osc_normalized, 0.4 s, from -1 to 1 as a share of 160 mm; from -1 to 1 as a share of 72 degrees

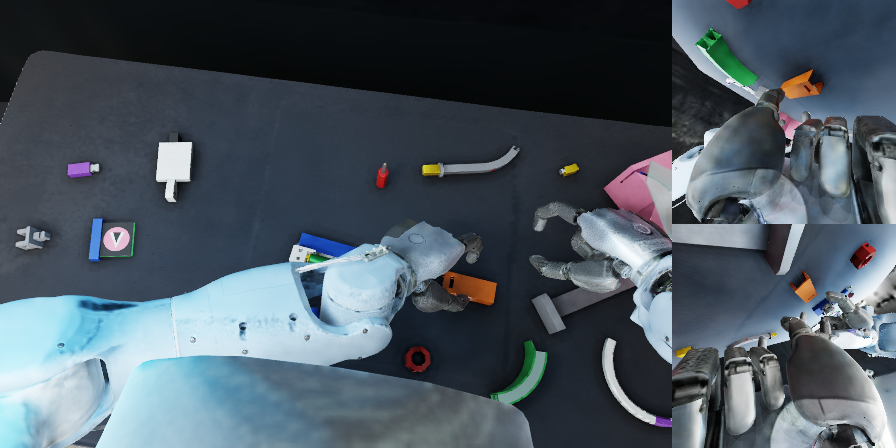R 432 -290 66, 10 49 -86, -98 21 1, 38, tips -56 -69 199, -52 -114 199, -27 -76 98, -7 -80 92, 11 -87 83. L 382 -183 48, -9 -49 -87, 98 -19 1, 48, tips -52 69 199, -52 126 199, -22 76 100, -3 78 94, 16 85 83. Camera 201 -15 773, 33 2 -94, 5 -100 0

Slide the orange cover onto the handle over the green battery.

[0.000, 0.000, 0.000, 0.000, 0.000, 0.000, 0.13, 0.000, 0.000, 0.000, 0.000, 0.000, 0.000, 0.000, 0.000, 0.000, 0.000, 0.000, 0.000, 0.000, 0.000, 0.000, -0.022, -0.058, -0.193, -0.003, 0.004, -0.004, 0.07, 0.003, 0.006, -0.001, 0.000, 0.000, 0.000, 0.000, 0.000, 0.000, 0.000, 0.000, 0.000, 0.000, 0.000, 0.000]
